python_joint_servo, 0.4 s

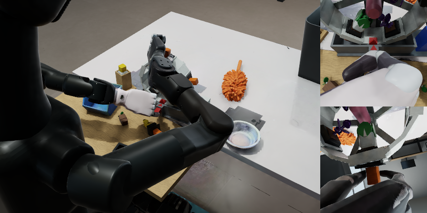R joints -74 -19 60 3 -91 -3 29, 578 39 254, 86 -2 -51, 15 96 22, 20, tips -14 91 166, -12 129 173, -20 99 121, -39 101 117, -57 106 111. L joints -57 37 -70 -12 78 -3 -24, 466 33 71, 65 6 -76, 9 -100 0, 37, tips 8 97 164, 7 154 176, 24 114 117, 31 107 108, 55 106 110. Camera -214 -485 834, 62 44 -65, 57 -82 -2
right.servo_j([-1.292, -0.330, 1.045, 0.052, -1.584, -0.057, 0.510])
right.gripper.move(0.020)
right.move_thumb(-0.014, 0.091, 0.166)
right.move_index(-0.012, 0.129, 0.173)
right.move_middle(-0.020, 0.099, 0.121)
right.move_ring(-0.039, 0.101, 0.117)
right.move_little(-0.057, 0.106, 0.111)
left.servo_j([-0.999, 0.641, -1.224, -0.212, 1.353, -0.057, -0.412])
left.gripper.move(0.037)
left.move_thumb(0.008, 0.097, 0.164)
left.move_index(0.007, 0.154, 0.176)
left.move_middle(0.024, 0.114, 0.117)
left.move_ring(0.031, 0.107, 0.108)
left.move_little(0.055, 0.106, 0.110)

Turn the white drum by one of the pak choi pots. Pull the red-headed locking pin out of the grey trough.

right.servo_j([-1.242, -0.348, 1.016, 0.031, -1.589, -0.004, 0.475])
right.gripper.move(0.000)
left.gripper.move(0.041)
left.move_thumb(0.008, 0.098, 0.164)
